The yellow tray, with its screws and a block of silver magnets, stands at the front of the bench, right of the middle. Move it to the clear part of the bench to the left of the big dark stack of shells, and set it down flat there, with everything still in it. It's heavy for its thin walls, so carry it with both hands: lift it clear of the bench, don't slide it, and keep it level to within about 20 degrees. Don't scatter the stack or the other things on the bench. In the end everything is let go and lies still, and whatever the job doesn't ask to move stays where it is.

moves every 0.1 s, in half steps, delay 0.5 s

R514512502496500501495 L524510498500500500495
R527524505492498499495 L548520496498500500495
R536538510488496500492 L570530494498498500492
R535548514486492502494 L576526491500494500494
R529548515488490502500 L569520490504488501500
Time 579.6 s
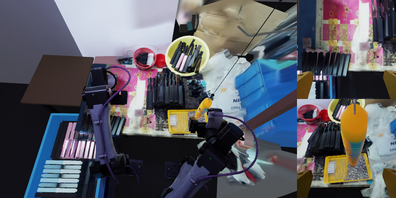C562 R566672317504553585600501494093 L461674343503589546600498497093

R529546517490488500495 L566522493506486501495
R532544519491488497495 L564526493506484501495
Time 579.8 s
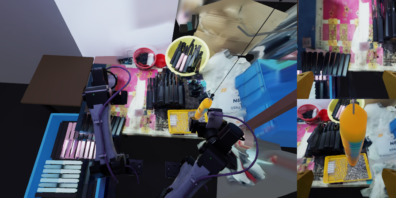C562 R567672317505554584600501493090 L462675343504590544600498496090

R534540522493490497500 L560528496506484501500
R535540526495490495494 L559528498506484501494
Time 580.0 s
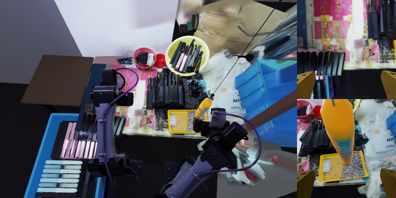C562 R572676318507558581600501491085 L470679343506591541600497492085

R537540528497492492494 L559530500506484501494
R539542528496494490500 L559532500506484501500
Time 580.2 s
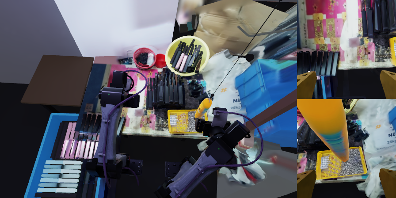C562 R574679318506561579600502492084 L475681342506591540600497491084

R539544528494494491495 L560540504504484501495
R540546530494496489495 L560548506502484502495
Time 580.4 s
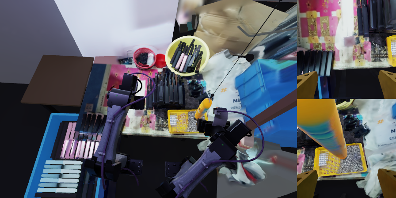C562 R576684319503565576600503493080 L482684341505592539600498491080

R540548530492496489500 L562552507500484502500
R536548530492494489494 L562554505500486502494
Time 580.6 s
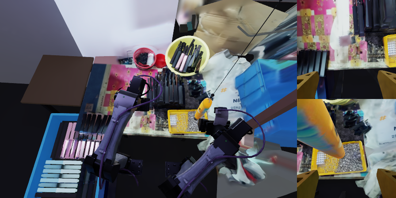C562 R579688321501568573600505495077 L488687340505592539600498492077

R534548533492494489494 L562554505502486502494
R532550533492494489500 L558554504502488502500
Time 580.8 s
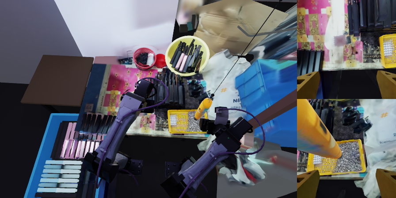C562 R582694323499571571600506496073 L496690339505592540600498493073

R530552531492494491495 L558556504502488502495
R530552533492494491495 L558558504502488502495
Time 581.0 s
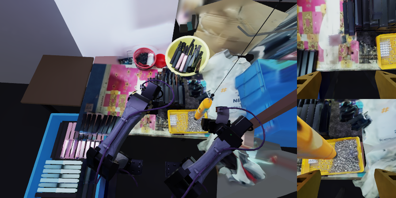C562 R585699324498573568600506495070 L501695339504592539600498494070

R528554532492496491500 L556560504500488502500
R524556532490494492494 L554564505500490502494
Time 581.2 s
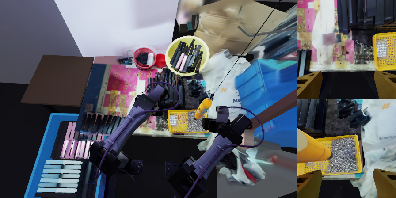C562 R587703326498576565600506496066 L507699338503593538600499495066

R522556533490494492494 L551568503500490502494
R524554532490496492500 L549568502500490502500
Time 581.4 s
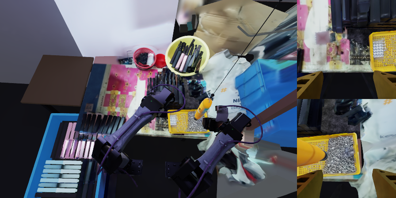C562 R589708328498578563600506497064 L513703338503593537600499495064

R519550527492496491495 L543566503500490502494
R514540522495498493495 L535558504502492502494
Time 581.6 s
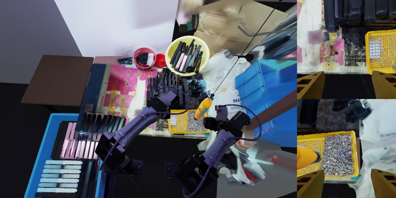C562 R591713330497580560600506497060 L518708338503593536600499496061

R511532518497498494500 L525550504503492504500
R509526517497498494500 L518542501503494504500
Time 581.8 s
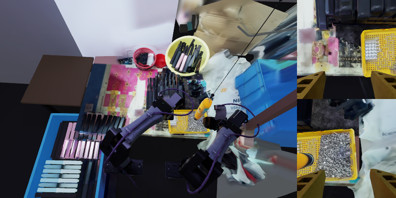C562 R592718332497582557600505498056 L523713338502594535600498497057

R507522515 L513536502503494506500
R504520513497498496494 L506532501501494506495
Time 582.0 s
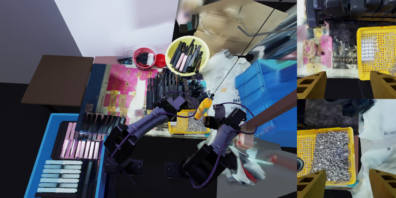C562 R594723334497584554600505499054 L528719337502594534600498498054

R502518512498498498494 L500530502501496506495
R502518510 L498528500501496506500
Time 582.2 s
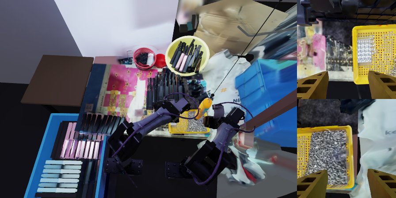C562 R594725335497585552600504500051 L531722337502594533600498499050

R499516508498498498500 L498528498499496506500
R499514508 L497530496499496508500
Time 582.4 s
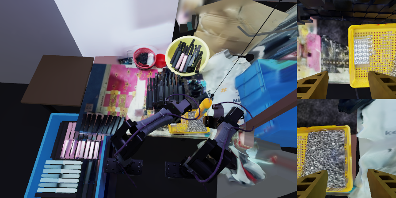C562 R595728336498586551600503500051 L534726337503594534600497500050

R499516508496498499500 L497530496499498508500
R499514506 L495524497499498508500
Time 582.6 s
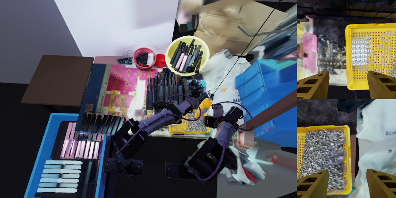C562 R595729336498586551600502500047 L535727337503594534600497500047

R499510506 L491518497499498508500
R499504506 L489514496499498508500
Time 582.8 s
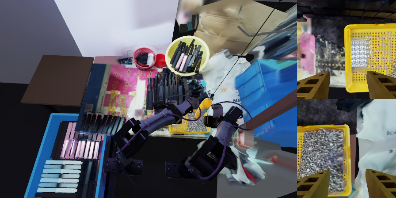C562 R596730337498587550600502500045 L535729338503594534600497501046

R499502506 L489512496499498508500
R499502506 L489512496501498506500
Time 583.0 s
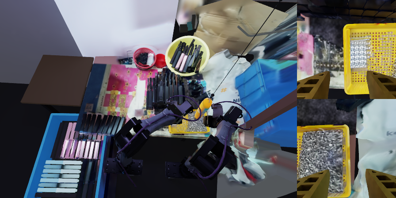C562 R596731337498587550600502501045 L536730338503594533600497501046

R499502506 L489512496501498506500
R499502506 L489512496499498506500
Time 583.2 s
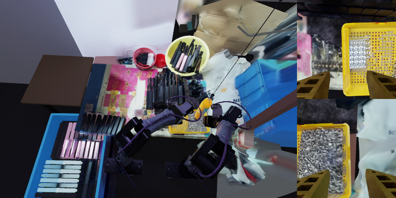C562 R596732337498588548600502501045 L537731338503594533600497501046

L494506499
L496504499
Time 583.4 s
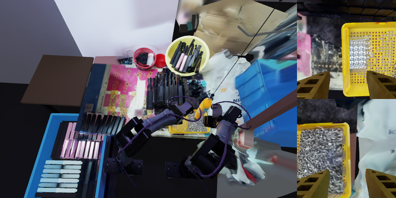C562 R596732337498588548600502501045 L537731338502594533600497501046

L496500499
hold
hold
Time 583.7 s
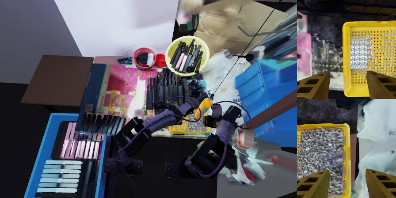C562 R596732337498588548600501501045 L536732337502594533600498501046

R500516510500500500483 L497512507500500502482
R500530520500498500483 L498524513500502500482
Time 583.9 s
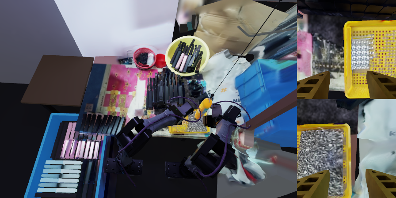C562 R595732338498588548600501502045 L536733337500594533600499502046

R500538524500498500491 L497534517500502500491
R499532518 L496532515
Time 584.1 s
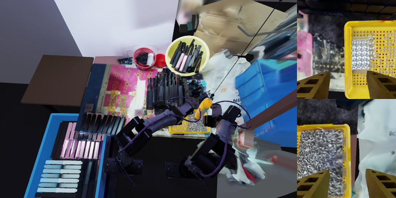C562 R596732338498588548600501502045 L536733337500594533600499502046

R502526510 L499528516
R503522506 L501524516
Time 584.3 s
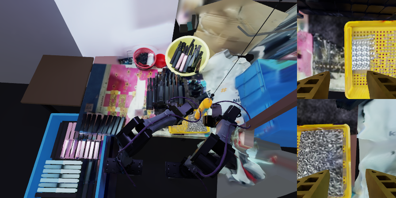C562 R596733338498588548600501501041 L536733338500594533600499502042

R501524504 L501524516
R500524502 L498524514
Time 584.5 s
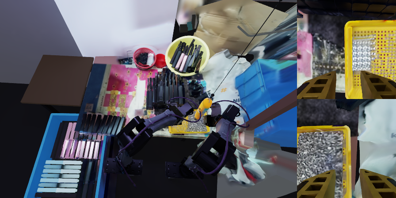C562 R595735340498588548600502502029 L536735338499594533600500502029

R498518502 L498520514
R500516500 L498518513
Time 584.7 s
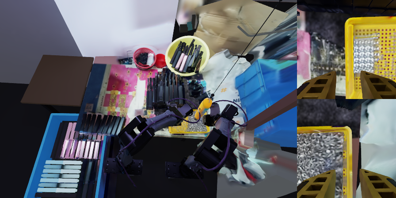C562 R595738341497588547600502503029 L535737338498595533600501502029

R498518498 L500520510
R497520496 L498520511
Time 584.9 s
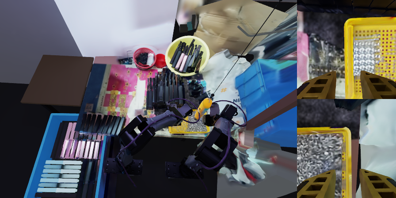C562 R596739342498588548600501502029 L536739338499594533600501502029

R497516496 L498516511
R497510496 L498510511
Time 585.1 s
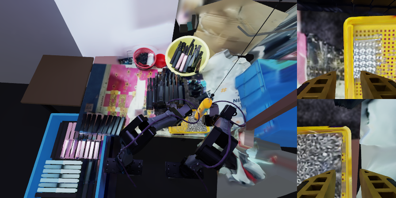C562 R596741342498588548600501502029 L536740338499594533600501501029

R497512494 L498506511
R497512494 L497506509
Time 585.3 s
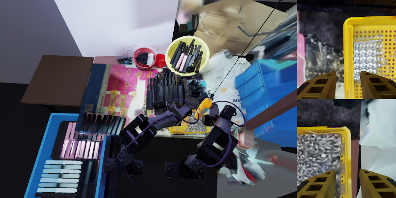C562 R596741343498588548600501502029 L536741339499594533600501501029

R497512494 L497506507
R497510494 L500504502
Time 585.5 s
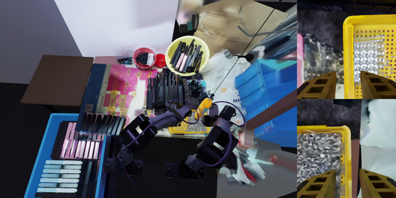C562 R596742343498587549600501502029 L536742339499594533600501501029

R497510494
R497510494
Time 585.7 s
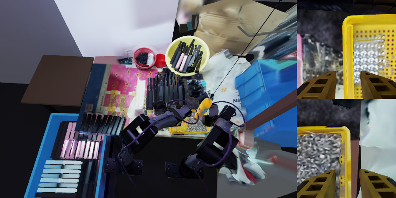C562 R596742343498587549600501502029 L536743339499594533600500501029

R497512494
R497510494
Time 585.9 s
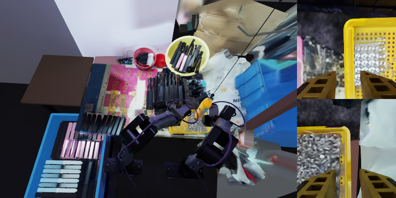C562 R596742343498587549600501502029 L535743340499594534600500501029

R497510494
R497510494
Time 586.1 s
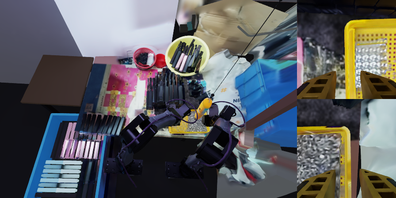C562 R596742343498587549600501502029 L535743340499594534600500501029

R497510494
R497510494498500502471 L500500498500500500471
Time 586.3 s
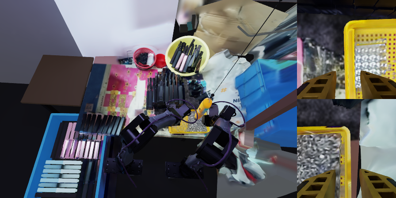C562 R596742343498587549600501502029 L535743340500594534600500501029

R497510494498500502471 L500502498500500500471
R499510492498500500491 L500500498500500500491
R497510492
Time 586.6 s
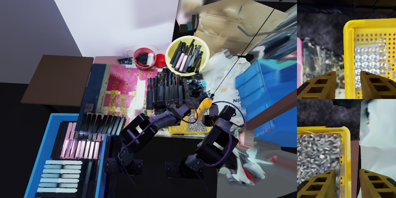C562 R596742343498587549600501502029 L535743340500594534600500501029

R497510492
R497510492
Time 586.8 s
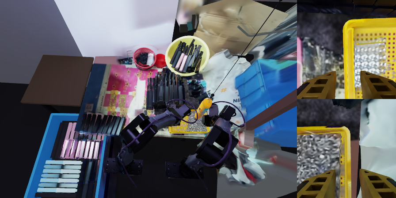C562 R596742343498587549600501502019 L535743340500594533600500501019

R497496484 L501492492
R496482478 L500482486
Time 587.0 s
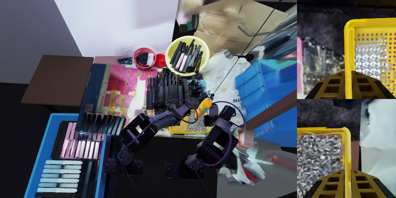C562 R596742343498587549600501502004 L535743340500594534600500501004

R495464470 L500464476
R491448463 L499446470
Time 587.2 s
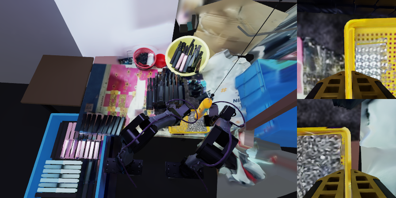C562 R596742343498587549600501502004 L535743340500594534600500501004

R493434459 L498434466
R491426463 L499424470
R492432479506496501497 L500432486508498499497
R495442493508496501497 L502444498510498498497
R498450500508496501497 L505452505512498498497
R499450504510496498497 L506452511512498498497
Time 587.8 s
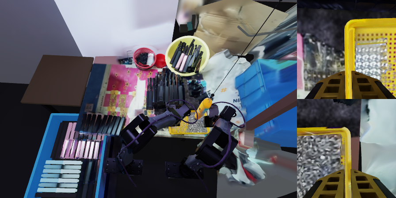C562 R596742340498588547600501501004 L535743338500595531600500501004

R499450506510496498497 L506452511514498498497
R499448506512496500497 L506452513514498498497
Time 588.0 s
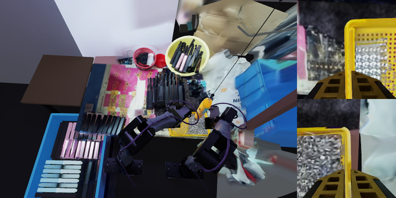C562 R595739337498589545600502500004 L534740335500596529600500500004

R502450510512496498497 L509456515513498496497
R502460514512494498497 L507464517514498498497
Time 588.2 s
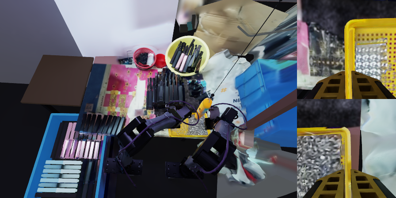C562 R595739336498590544600502500004 L534739333499596528600501501004

R500476514508494499497 L505480515510498498497
R497492507504494501497 L502492510
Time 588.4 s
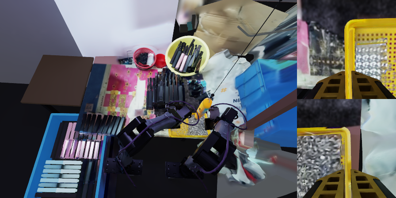C562 R595739336498590544600502500004 L534739333499596528600501501004

R496500501 L499500506
R496502501 L499500504
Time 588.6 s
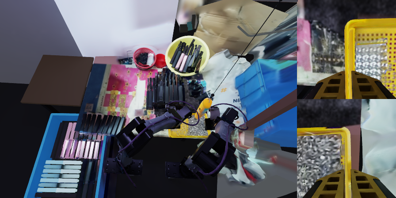C562 R594738335498590544600502500004 L534738332499596528600501500004

R494502501 L499500506
R494502501 L499500504
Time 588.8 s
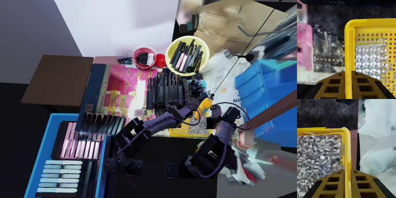C562 R595733336499588547600501500004 L535734334500595532600500501004

R494502501
R496502503
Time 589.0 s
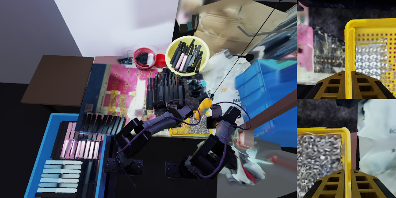C562 R595733337499588548600501501004 L535734334500595532600500501004

R496502503
R496502503
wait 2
R497502480 L501502482
R495500460 L499500462
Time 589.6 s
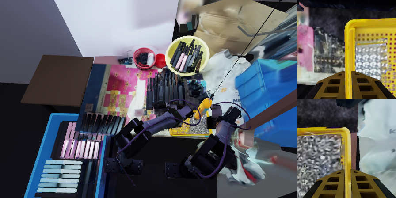C562 R595732337498588548600501501004 L535733334499594533600500501004

R488500433 L491500437
R478502408 L481502412
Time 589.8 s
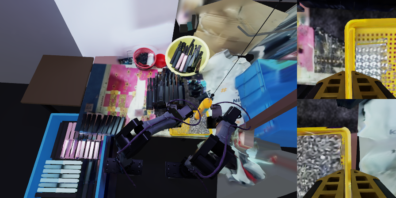C562 R595732337498587549600501501004 L535733334499594533600500501004

R471510406 L472506409
R458514410494500503497 L460508412494498503497
R446520412493500505497 L448510414492498503497
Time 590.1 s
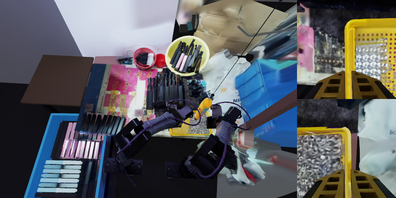C562 R595732337498587549600501502004 L535733334499594533600500501004

R443520421493500505497 L446510422493498505497
R429520433493500505497 L432510435493498505497
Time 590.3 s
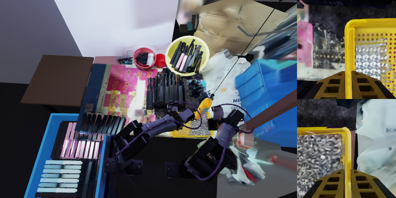C562 R596730332498586551600501502004 L535732329500593535600499501004

R417522445493498505497 L421512445492498503497
R419524453491500506497 L421514453492496503497
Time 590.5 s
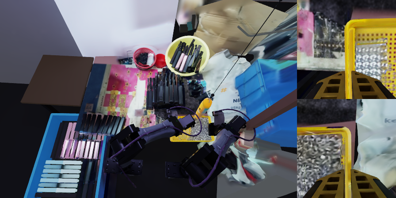C562 R595729326499586551600500502004 L535731324501593536600498500004

R411524467491500506497 L413512465493496505497
R409526477491500506497 L410514475491498506497
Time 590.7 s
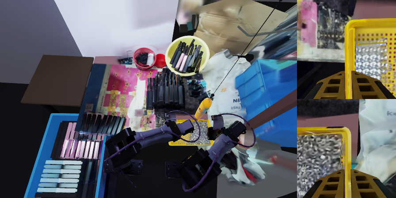C562 R592729319499586552600500502004 L531731317501593536600498500004

R419528480489504506497 L422516481491500506497
R426528481487508508497 L425516487489504506497
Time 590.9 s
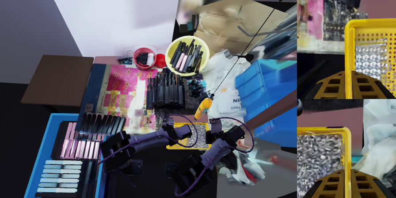C562 R588728315500585552600499501004 L527731313502593537600498500004

R428528484485510509496 L427516490489504504497
R427528486485510509496 L426516493489504504497
